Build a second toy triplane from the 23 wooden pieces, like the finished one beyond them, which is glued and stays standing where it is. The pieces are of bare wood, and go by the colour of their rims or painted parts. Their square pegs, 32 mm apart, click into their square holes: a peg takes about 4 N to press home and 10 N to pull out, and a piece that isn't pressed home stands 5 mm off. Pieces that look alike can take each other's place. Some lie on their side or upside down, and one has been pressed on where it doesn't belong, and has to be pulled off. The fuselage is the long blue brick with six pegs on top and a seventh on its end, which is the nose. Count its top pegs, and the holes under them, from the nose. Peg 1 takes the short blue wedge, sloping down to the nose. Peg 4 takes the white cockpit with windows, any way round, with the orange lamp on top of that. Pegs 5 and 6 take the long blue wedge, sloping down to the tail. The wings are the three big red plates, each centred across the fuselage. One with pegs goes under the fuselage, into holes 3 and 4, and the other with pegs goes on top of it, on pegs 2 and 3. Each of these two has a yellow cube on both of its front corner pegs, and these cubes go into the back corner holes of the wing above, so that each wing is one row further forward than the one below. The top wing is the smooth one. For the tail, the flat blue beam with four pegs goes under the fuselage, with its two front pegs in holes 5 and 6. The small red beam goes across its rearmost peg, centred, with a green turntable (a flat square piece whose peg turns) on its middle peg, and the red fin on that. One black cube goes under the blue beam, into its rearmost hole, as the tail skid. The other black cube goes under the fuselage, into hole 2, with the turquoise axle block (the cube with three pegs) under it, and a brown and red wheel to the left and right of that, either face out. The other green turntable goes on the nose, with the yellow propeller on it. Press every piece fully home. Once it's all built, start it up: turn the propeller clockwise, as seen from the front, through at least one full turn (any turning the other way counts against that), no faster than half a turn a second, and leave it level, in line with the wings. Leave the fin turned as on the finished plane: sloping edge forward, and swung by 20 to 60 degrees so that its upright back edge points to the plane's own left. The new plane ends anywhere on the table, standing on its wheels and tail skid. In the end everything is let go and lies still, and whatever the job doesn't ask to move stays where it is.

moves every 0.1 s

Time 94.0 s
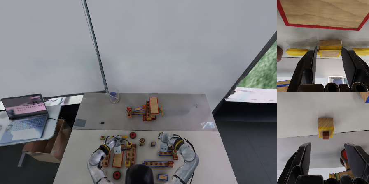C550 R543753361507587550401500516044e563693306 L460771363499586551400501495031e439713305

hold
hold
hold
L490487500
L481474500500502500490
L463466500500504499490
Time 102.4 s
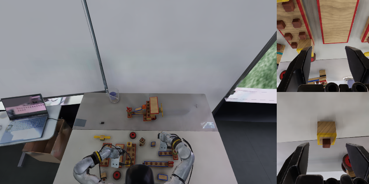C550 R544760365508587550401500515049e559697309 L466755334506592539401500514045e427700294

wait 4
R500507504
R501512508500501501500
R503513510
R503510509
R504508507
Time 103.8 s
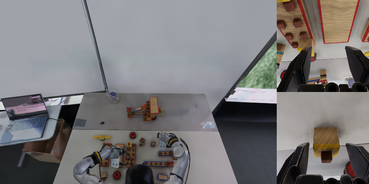C550 R544768370507587550401499516049e554703312 L466755334506592539401501514045e427700294

R502503502
R503501501
R501500500500500499460
R501500500500500499460
R501500500500500499465
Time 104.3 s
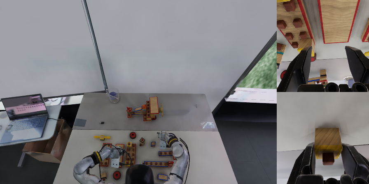C550 R544769370507587550401499516031e554704312 L466755334506592539401501514045e427700294

R501500500500500499470
R501500500500500499470
R500500500500500499470
hold
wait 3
R494484495
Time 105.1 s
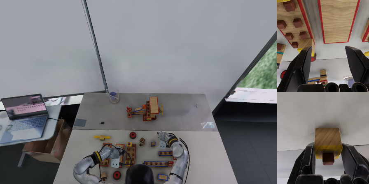C550 R544768370508586550401500516031e554703312 L466755334506592539401501514045e427700294

R487468490
R469461476
R449464466500499504490
R438478456499499504490
R433488453499498504490
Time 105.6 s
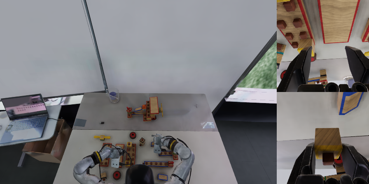C550 R531756357510586550401503516031e558696309 L466755334506592539401501514045e427700294

R434498452500499503490
R435503453500500503490
R448517461500502504490
R459528469500502503490
R478528485502502503490
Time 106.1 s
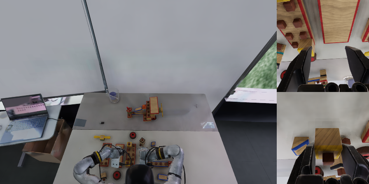C550 R508763338508587548401501515031e547703315 L466755334506592539401501514045e427700294

R489526495
R498516501
R496509502
R496503501
R496501499
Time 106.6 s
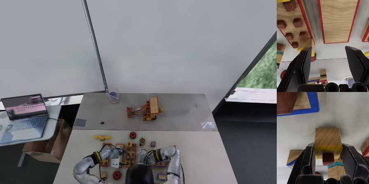C550 R508769338509586550401501517031e544708315 L466755334506592539401501514045e427700294

R496501498
R496501498
R496501499
R496501498
R496501498
R496501498
R497501498
R497501498
R497501498
R497501499
R497501498
R497501498
R498501498
R498501498
R498501498
R498501499
R498501498
R498501498
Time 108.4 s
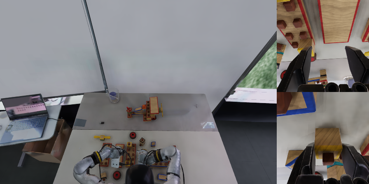C550 R507769338508586550401499517031e545708315 L466755334506592539401501514045e427700294

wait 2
R499500499499500500515
R500500499499500500515
R500500499500500499513
R504497504
R504497504
